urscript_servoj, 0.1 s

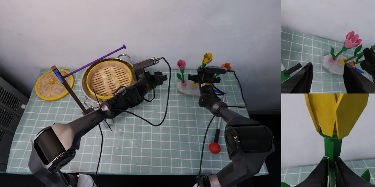R joints 3 102 -52 20 -30 -15, 501 -315 186, 94 -13 -30, -14 -99 2, 7. L joints -48 105 -89 37 24 -84, 407 -77 264, 73 -44 -52, -11 -83 54, 39. Camera -17 -15 849, 50 1 -87, 1 -100 0
servoj([0.0501, 1.7747, -0.9080, 0.3479, -0.5240, -0.2657]) # right
rq_move(237) # right
servoj([-0.8300, 1.8376, -1.5573, 0.6476, 0.4251, -1.4705]) # left
rq_move(156) # left

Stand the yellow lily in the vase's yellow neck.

servoj([0.0503, 1.7926, -0.9094, 0.3284, -0.5310, -0.2465]) # right
rq_move(255) # right
rq_move(153) # left
